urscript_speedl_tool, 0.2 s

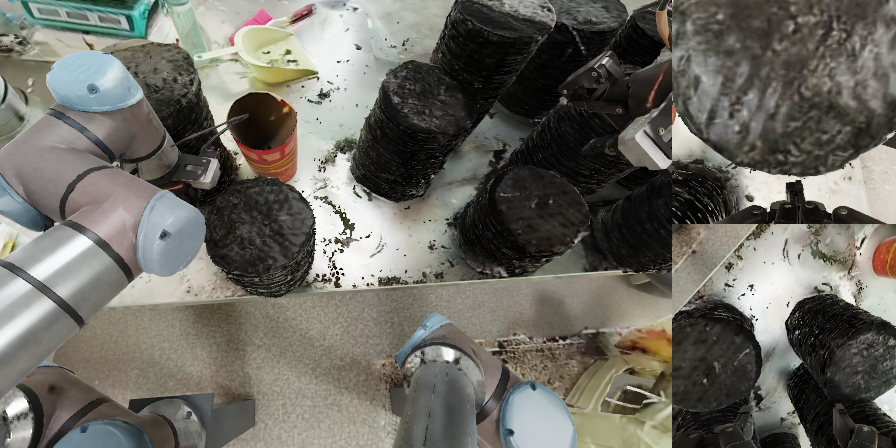R 344 331 318, -1 87 49, -73 -34 60, 67. L -249 561 288, 0 100 0, -14 0 -99, 0. Camera 749, 4 90 44, 100 -4 0

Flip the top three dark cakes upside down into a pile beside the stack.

speedl(in_tool([0.000, 0.000, 0.000, 0.01, -0.01, 0.74]), a=5) # right
rq_move(58) # right
speedl(in_tool([0.007, -0.008, 0.033, 0.00, 0.00, 0.00]), a=5) # left
rq_move(254) # left
